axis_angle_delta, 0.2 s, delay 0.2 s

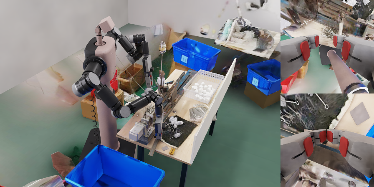R 465 -259 10, 5 19 -98, -12 -97 -19, 8. L 359 144 210, 14 -15 -98, -15 -98 13, 56. Camera 457 -1623 1346, -8 82 -56, 99 10 0

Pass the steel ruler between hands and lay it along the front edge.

right position: -0.2 -1.0 -0.1; rotation: -0.60 -0.38 0.71 0.8; gripper: 0.8
left position: 0.0 0.0 0.0; rotation: -0.82 0.58 -0.01 0.1; gripper: 5.2
